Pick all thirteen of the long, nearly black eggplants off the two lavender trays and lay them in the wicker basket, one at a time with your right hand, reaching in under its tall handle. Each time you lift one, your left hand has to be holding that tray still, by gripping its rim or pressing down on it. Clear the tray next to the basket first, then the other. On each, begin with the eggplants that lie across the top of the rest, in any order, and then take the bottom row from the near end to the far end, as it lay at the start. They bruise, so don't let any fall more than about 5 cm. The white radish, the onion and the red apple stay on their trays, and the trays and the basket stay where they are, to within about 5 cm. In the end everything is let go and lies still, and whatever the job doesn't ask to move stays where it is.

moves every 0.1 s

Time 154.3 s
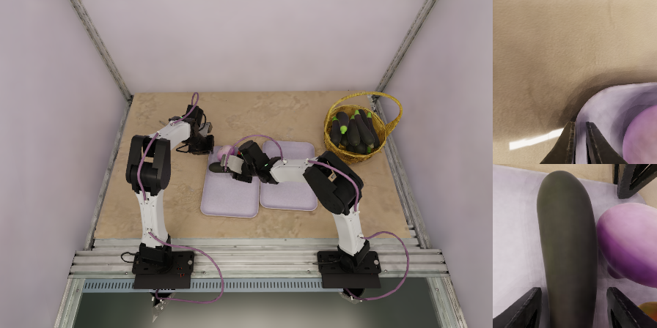C560 R483735379442571539519465592048 L460738399530594518595471494011

R502503499 L494514491496500505490
R502503499 L494514491496500505490
R502502499 L494514491496501505490
R502501499 L494514491496501505490
L494514491496501505490
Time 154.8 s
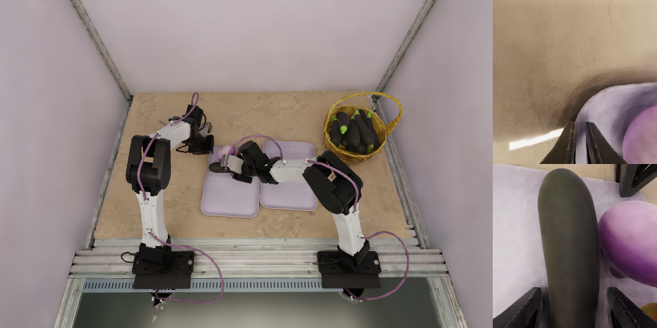C560 R483736379442572539519465592048 L460738399530594518595471494011

L494514491496500505490
R501501499 L494514491496500505490
L494514491496500505490
L494514491496501505490
L494515491496501505490
R500499500501500500460 L494514491496501505490
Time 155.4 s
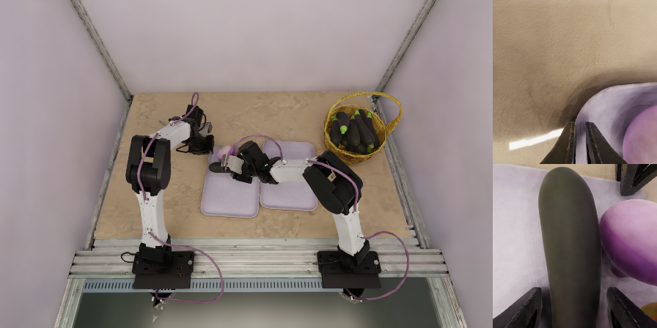C560 R483736379442572539520466592041 L460738399530594518595471494011

R499497501501500501460 L494514491496500505490
R503486494500502500467 L494514491496500505490
R508475487498503499470 L494514491496500505490
R516465476498508501470 L494514491496501505490
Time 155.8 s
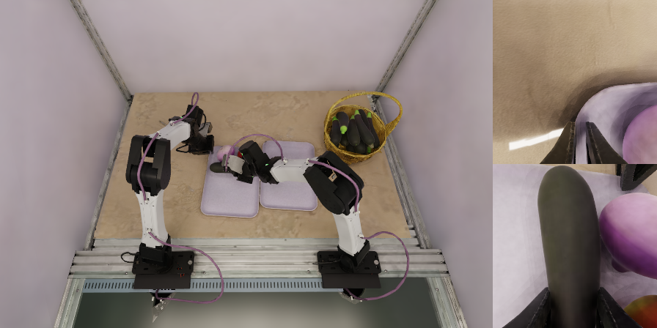C560 R485735378444574538521468592031 L460738399530594518595471494011

R523456466498513503470 L494514491496501505490
R516455469502510506490 L494514491496501505490
R501459474504504508490 L494514491496500505490
R494473486504500506490 L494514491496500505490
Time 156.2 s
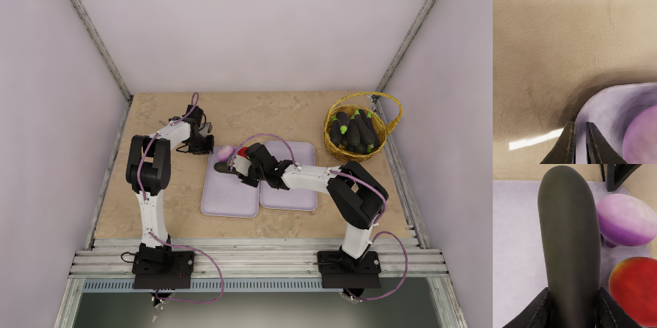C560 R489724371444571542530470591031 L460738399530594518595471494011

R496486492503500503490 L494514491496500505490
R497490495503500502490 L494514491496501505490
R497491495503500502490 L494514491496501505490
R497491495503499502490 L494514491496501505490
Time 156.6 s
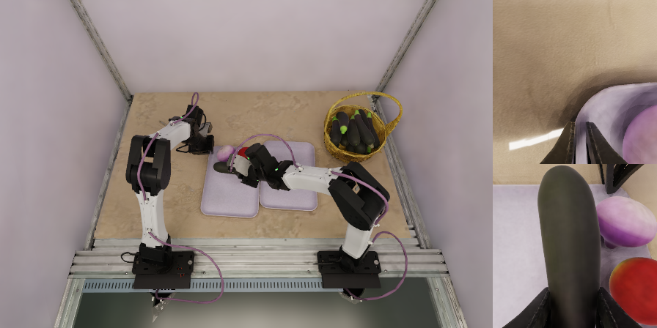C560 R489723370444571542531471590031 L460738399530594518595471494011

R497491494503499502490 L494514491496500505490
R497490495504499502490 L494514491496500505490
R496488498504499503490 L494514491496500505490
R496489501503500503490 L494514491496501505490
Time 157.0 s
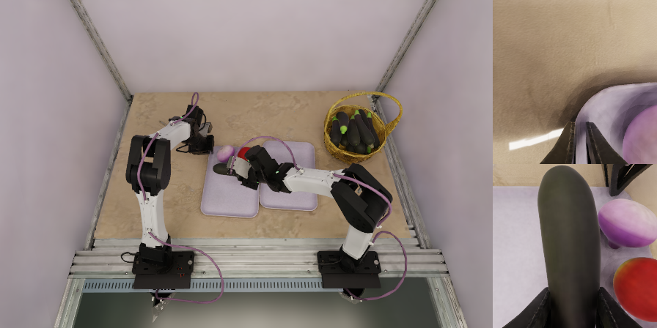C560 R489722368444571543530470590031 L460738399530594518595471494011

R498494503 L494514491496501505490
R499500502 L494514491496501505490
L494514491496500505490
L494514491496500505490
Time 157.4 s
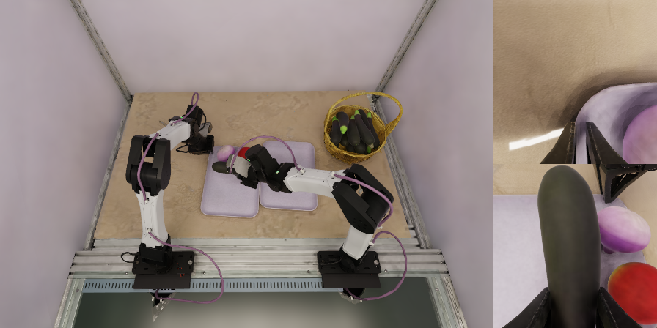C560 R489720369442569544531468590031 L460738399530594518595471494011

R500502500 L494514491496500505490
R500502500 L494515491496501505490
R501502500 L494514491496501505490
R500502500 L494514491496500505490
R500502500 L494514491496500505490
R500502500 L493514491496500505490
R500502500 L494514491496501505490
R518499501495509499490 L494514491496501505490
R536496501491518500490 L494514491496501505490
R561490501484531504490 L494514491496500505490
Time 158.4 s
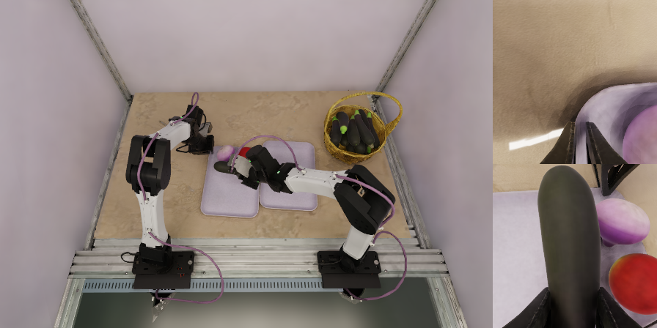C560 R490721368444570545535471589031 L460738399530594518595471494011

R580482500480541509490 L494514491496500505490
R589477503480547514490 L494514491496500505490
R589478502480547516490 L494514491496501505490
R585483499481545518490 L494514491496501505490
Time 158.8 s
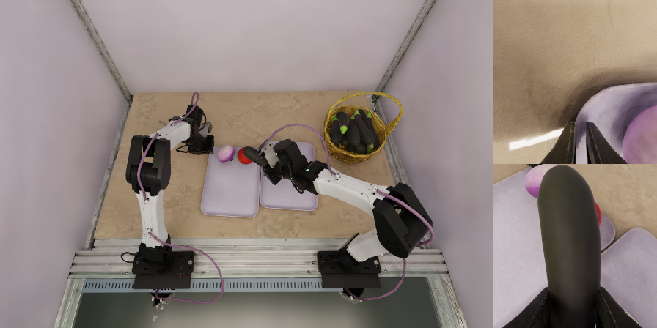C560 R516710371456570556574493567031 L460738399530594518595471494011

R583487498481544519490 L494514491496501505490
R582486500484543521490 L494514491496500505490
R580483503486542522490 L494514491496500505490
R578484508488540523490 L494514491496500505490
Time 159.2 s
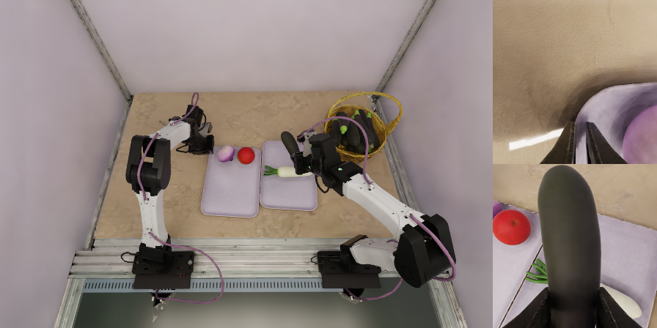C560 R543701374469567567595517526031 L460738399530594518595471494011

R575488512489538523490 L494514491496501505490
R573493519489535523490 L494514491496501505490
R570493525490532523490 L494514491496501505490
R563493538490525522490 L494514491496500505490
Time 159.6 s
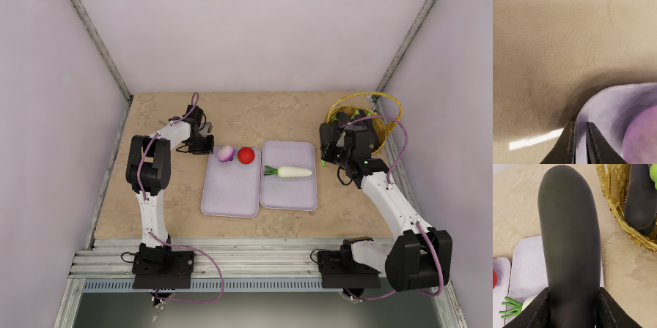C560 R569699381484568571591537485031 L460738399530594518595471494011

R557497548489519520490 L494514491496500505490
R547507552486510517490 L494514491496500505490
R541514550483504515490 L494515491496501505490
R532517543485501512490 L494514491496501505490
